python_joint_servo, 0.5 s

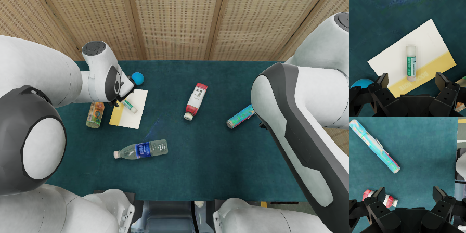R joints 0 -41 -1 -154 0 112 45, 327 -257 319, -1 2 -100, -100 4 1, 85. L joints -18 7 18 -146 -6 154 88, 457 253 98, 1 -1 -100, -79 62 -2, 85. Camera 83 -9 856, 37 4 -93, 7 -100 -1
right.servo_j([-0.007, -0.721, -0.019, -2.680, 0.006, 1.954, 0.792])
right.gripper.move(0.085)
left.servo_j([-0.311, 0.122, 0.313, -2.555, -0.102, 2.680, 1.537])
left.gripper.move(0.085)

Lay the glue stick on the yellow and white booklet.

left.servo_j([-0.314, 0.115, 0.316, -2.559, -0.098, 2.677, 1.532])
